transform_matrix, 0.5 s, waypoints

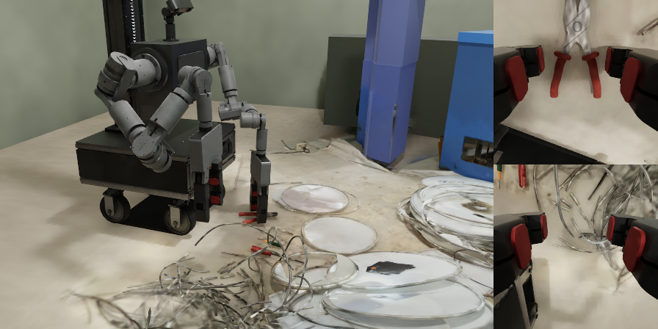R 346 -408 278, 1 2 -100, 4 -100 -2, 106. L 350 104 21, -3 -3 -100, 52 -86 1, 106. Camera 941 -1677 952, -32 88 -34, 94 34 0
right matrix: 0.999 0.036 0.012 0.346 0.036 -0.999 0.023 -0.408 0.013 -0.023 -1.000 0.278; gripper: 0.106
left matrix: 0.857 0.515 -0.029 0.350 0.514 -0.857 -0.034 0.104 -0.043 0.015 -0.999 0.021; gripper: 0.106

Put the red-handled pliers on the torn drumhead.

left matrix: 0.857 0.515 -0.031 0.350 0.514 -0.857 -0.037 0.104 -0.045 0.016 -0.999 0.016
